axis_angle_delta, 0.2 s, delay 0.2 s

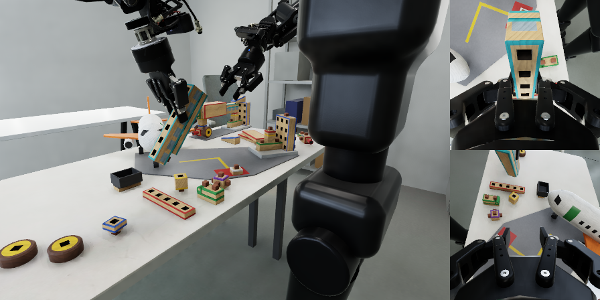R 360 -17 234, 10 69 -72, 98 4 18, 50. L 318 219 202, -2 -38 -93, -98 17 -5, 32. Camera -131 587 296, 62 -73 -29, -77 -64 0

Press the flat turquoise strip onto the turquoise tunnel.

right position: 0.0 0.0 0.0; rotation: -0.47 0.88 -0.02 0.3; gripper: 5.2
left position: 0.4 4.4 -1.6; rotation: 0.94 -0.15 -0.30 11.3; gripper: 0.0
